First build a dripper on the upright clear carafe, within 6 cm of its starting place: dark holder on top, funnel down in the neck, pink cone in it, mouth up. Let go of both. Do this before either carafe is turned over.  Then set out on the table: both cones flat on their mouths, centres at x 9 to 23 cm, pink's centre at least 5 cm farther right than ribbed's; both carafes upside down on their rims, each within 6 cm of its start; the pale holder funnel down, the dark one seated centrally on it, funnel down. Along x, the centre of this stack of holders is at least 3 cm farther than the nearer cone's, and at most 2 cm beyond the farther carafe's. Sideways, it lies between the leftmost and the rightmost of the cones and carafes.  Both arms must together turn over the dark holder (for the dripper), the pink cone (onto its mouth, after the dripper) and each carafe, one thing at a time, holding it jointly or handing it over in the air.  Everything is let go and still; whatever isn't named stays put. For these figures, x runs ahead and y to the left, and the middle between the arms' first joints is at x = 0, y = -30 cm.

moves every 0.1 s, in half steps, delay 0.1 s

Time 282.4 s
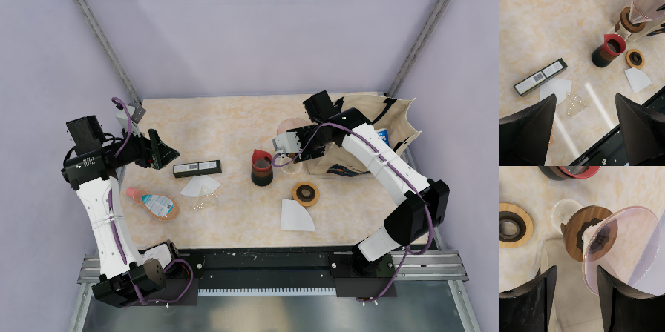C559 R536684375460587528476460589047 L441653356558544569581469451070

R516432487507500505500 L572488404475516471500
R516434483505500505500 L572488404473516470500
R513442482503500506500 L567488411473516472500
R496456476495504507500 L566488413475516471500
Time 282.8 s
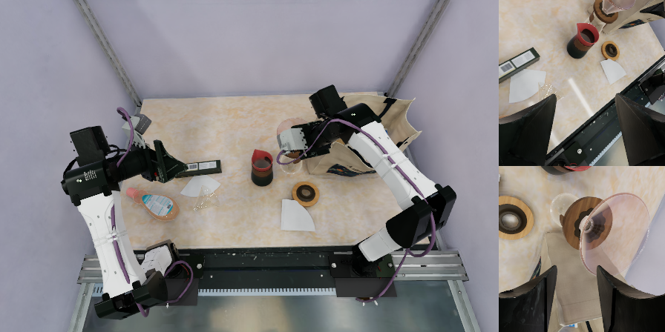C559 R539676373460587530477459588047 L451651343567543561574456450070

R482468472489508510500 L562488418476514473500
R452488467480512513500 L554488427478512475500
R427508463470518517500 L545492440478510477500
R433516470472516514500 L530498459481508483500
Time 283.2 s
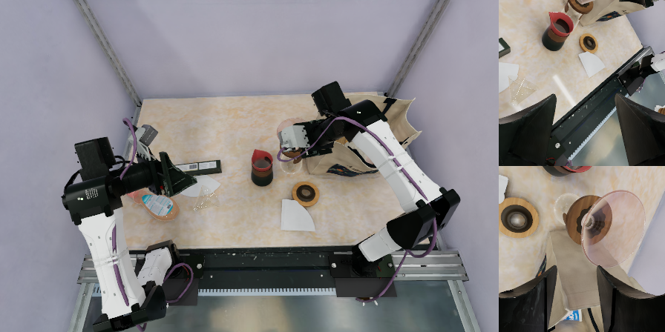C559 R537673369459587528481462591047 L458648332572540556569449448070

R427528473470520515500 L521502477482506487500
R425530475470522515500 L514506486486506488500
R421524476472522516500 L510504488488506490500
R411530475470522519500 L510506488489506492500
